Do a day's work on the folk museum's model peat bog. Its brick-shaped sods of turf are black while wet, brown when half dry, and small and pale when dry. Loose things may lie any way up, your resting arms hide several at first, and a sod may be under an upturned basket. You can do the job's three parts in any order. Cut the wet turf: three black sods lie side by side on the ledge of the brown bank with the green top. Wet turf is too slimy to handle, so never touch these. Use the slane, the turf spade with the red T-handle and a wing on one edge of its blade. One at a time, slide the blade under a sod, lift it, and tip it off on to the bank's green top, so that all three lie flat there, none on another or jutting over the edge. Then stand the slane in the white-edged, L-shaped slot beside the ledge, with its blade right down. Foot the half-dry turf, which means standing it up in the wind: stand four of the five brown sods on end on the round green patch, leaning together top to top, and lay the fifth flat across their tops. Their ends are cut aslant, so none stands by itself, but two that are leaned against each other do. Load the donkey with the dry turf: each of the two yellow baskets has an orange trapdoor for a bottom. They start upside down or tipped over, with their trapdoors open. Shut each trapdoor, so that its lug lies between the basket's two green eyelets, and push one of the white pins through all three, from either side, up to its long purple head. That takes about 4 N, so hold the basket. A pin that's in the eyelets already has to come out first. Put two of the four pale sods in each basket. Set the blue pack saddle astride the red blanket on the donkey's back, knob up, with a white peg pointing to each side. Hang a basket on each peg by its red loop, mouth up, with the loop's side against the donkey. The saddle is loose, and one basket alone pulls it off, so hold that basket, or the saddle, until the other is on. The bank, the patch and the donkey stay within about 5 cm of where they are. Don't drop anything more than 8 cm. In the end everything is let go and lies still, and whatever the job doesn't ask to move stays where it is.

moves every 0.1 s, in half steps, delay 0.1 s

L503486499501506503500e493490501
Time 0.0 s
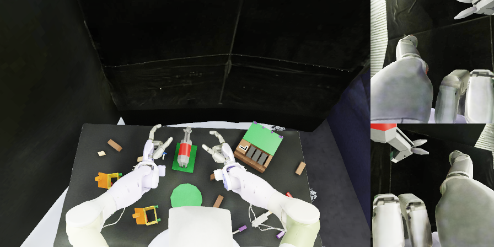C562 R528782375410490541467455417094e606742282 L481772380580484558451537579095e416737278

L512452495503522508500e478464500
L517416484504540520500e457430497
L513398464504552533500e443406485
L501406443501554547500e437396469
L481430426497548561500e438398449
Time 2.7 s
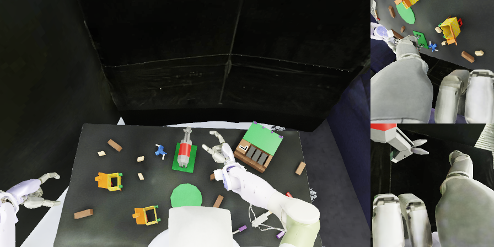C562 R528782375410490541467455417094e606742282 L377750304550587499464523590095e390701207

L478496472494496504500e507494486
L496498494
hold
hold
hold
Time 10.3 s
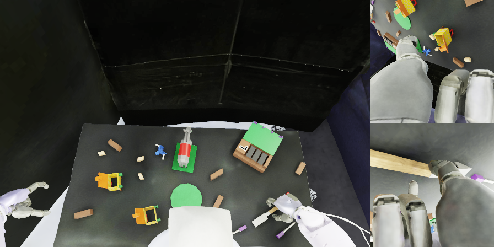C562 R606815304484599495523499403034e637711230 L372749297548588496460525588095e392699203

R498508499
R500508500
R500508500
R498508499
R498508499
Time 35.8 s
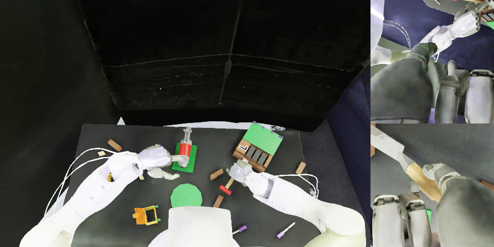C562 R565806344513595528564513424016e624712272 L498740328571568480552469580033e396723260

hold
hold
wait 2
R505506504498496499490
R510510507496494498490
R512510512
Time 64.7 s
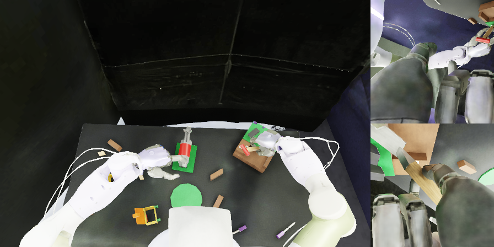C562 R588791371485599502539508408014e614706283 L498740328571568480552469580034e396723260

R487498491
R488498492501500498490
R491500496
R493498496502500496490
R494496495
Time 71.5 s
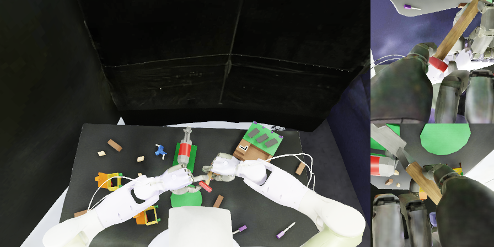C562 R531778336464593504573531439014e623712274 L520758321578562511548430553034e404740263

L508506502
L509504500
L507504499
L504504500
L504504500
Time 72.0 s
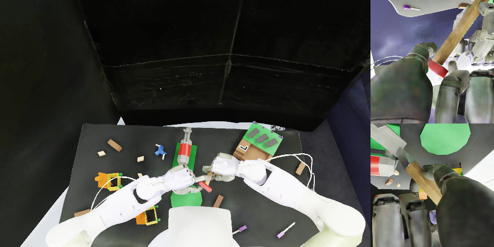C562 R531778336464593504573531439014e623712274 L522760321578562511548430553034e406741264

L506504501
L506504501
L506504501
L506504501
L506502501
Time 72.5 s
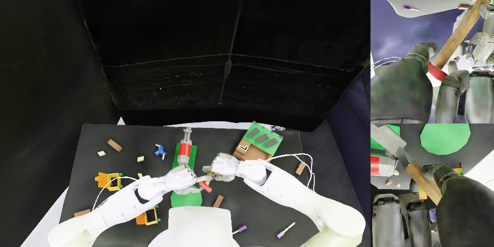C562 R531778336464593504573531439014e623712274 L523761321578562511548430553034e407742265

L506504501
L506504501
L506502501
hold
hold
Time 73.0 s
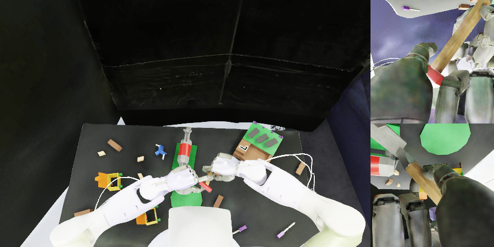C562 R531778336464593504573531439014e623712274 L525762321578562511548430553034e408743265

hold
hold
L500500500500500500465
L500500500500500500465
L500500500500500500489
L500500500500500500489
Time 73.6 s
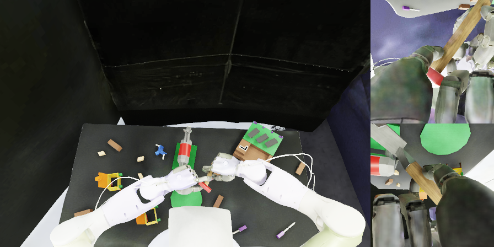C562 R531778336464593504573531439013e623712274 L525762321578562511548430553014e408743265

L500500500500500500489
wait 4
R500500500500500500525
R500500500500500500525
R500500500500500500517
hold
hold
hold
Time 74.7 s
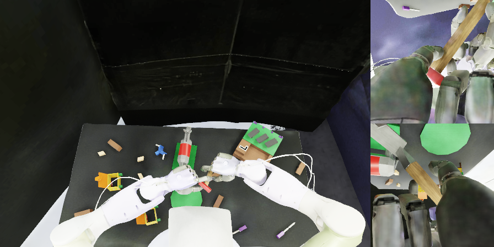C562 R531778336464593504573531439033e623711274 L525762321578562511548430553014e408743265

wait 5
R506486501e502488496
R518454500e510464485
R527430500e515450474
R522440500e511460477
R511472501e506482487
R503494499
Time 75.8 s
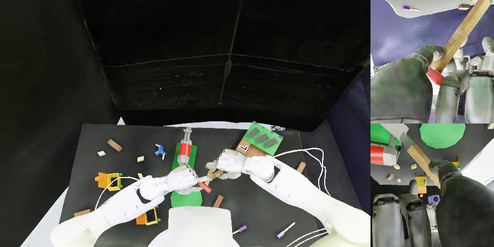C562 R535767335464593504573531439033e625704270 L525762321578562511548430553014e408743265

hold
hold
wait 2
R498498504497504501500e499498502
R493494510493510501500e495494506
R489490517489518499500e489488513
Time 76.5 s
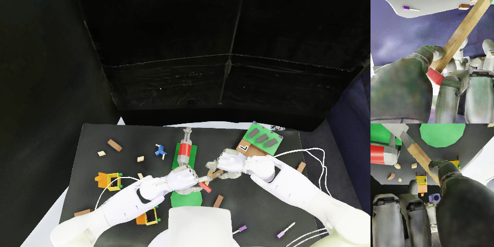C562 R535766336464593503572530437033e624703270 L525762321578562511548430553014e408743265

R485488522483524498500e485480517
R483488525478530496500e478476523
R484490523475534492500e474472525
R488492516472534489500e472468524
R491496509470534483500e469464523
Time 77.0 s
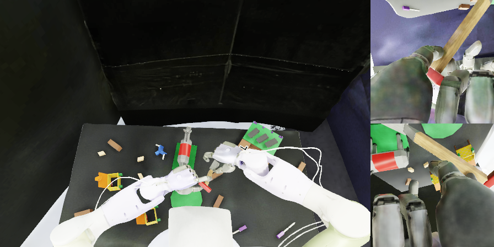C562 R531763341467594494552513416033e620697275 L525762321578562511548430553014e408743265

R496498500469532481500e467464522
R500500491470528479500e469464518
R503500484473522478500e468466515
R505500480477518478500e471468513
R505498480481516480500e476474508
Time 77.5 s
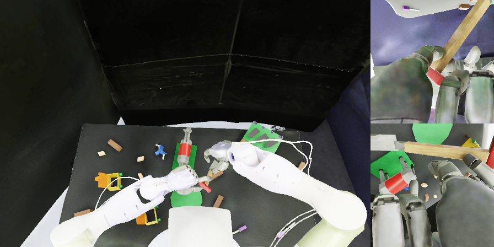C562 R531763339481595475527480406033e612688280 L525762321578562511548430553014e408743265

R506498483485510486500e481480506
R503498490493504492500e490488502
Re497496501
hold
hold
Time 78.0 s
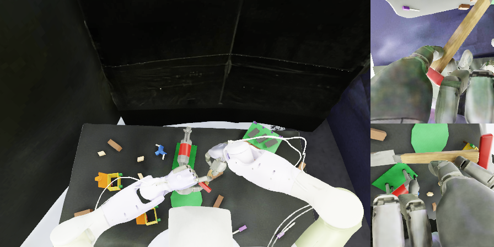C562 R532763337488594468519470406033e608684281 L525762321578562511548430553014e408743265

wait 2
L500498500495498496490e499502497
L502492501485494486490e501506494
L501486503471488477490e501512489
L498486508461482470490e501516485
L496490513454476466490e500518482
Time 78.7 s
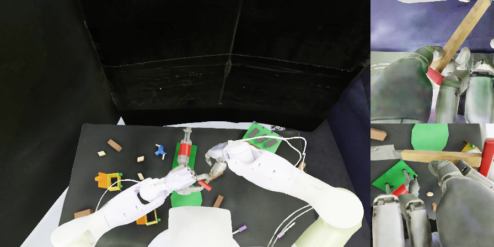C562 R532763337488594468519470406033e608684281 L525760322584553507535435567014e408744264

L491496518450474466490e500518482
L485504522450476466490e500516482
L483512521454478471490e502516483
L486514515463482480490e501512485
L491510509477490489490e500506491
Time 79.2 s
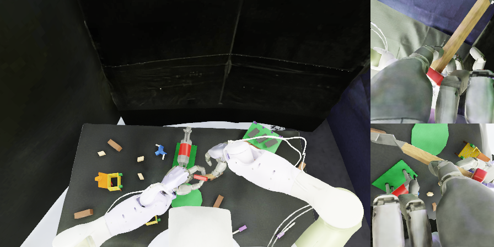C562 R532763337488594468519470406033e608684281 L521761327595530509502465594014e408748260

L496504505491496496490e499502497
hold
hold
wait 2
L499496502495496496490e501502498
L497488510483490485490e504508495
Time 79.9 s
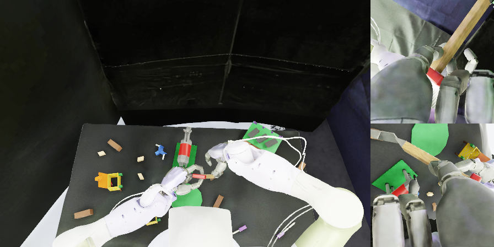C562 R532763337488594468519470406033e608684281 L520761328596527510498472596014e408750258

L496480518469482472490e508514493
L491480522458474464490e512520490
L489490523448472461490e513522486
L487504518443474461490e513522486
L488514510445478466490e512520486
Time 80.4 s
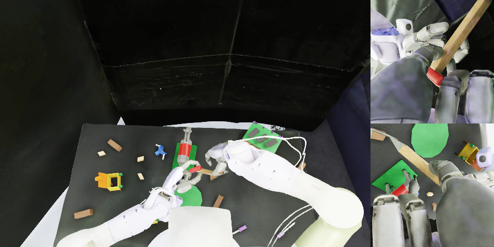C562 R532763337488594468519470406033e608684281 L518758334597505525475513596014e410753256

L493518505454484475490e510516489
L497512501472492484490e505510494
L498504499490498493490e502504496
hold
hold
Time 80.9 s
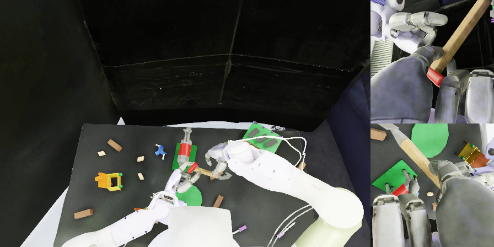C562 R532763337488594468519470406033e608684281 L516761335594498534470543585014e412756254

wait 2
R499508497
R498514495498502499500
R500516496
R499514497
R499512497
